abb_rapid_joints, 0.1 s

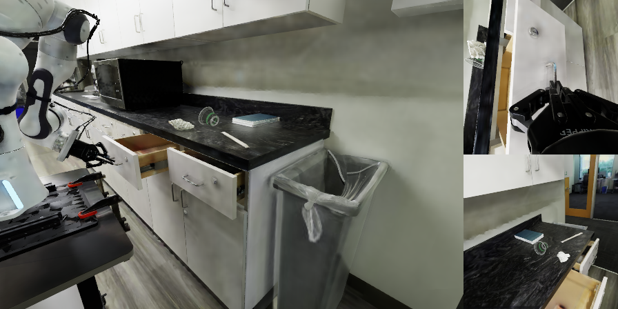R joints 41 51 30 -124 -87 97 62, 309 330 -129, 75 -44 -50, -56 -2 -83, 9. Camera 87 -737 248, 63 70 -34, 74 -67 1
MoveAbsJ [40.8,51.3,30.1,-124.1,-87.4,96.7,62.4], vmax, fine, tool0;
g_MoveTo 9.1;

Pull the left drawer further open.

MoveAbsJ [41.2,50.8,31.1,-125.2,-86.1,96.4,63.2], vmax, fine, tool0;
g_MoveTo 0.0;
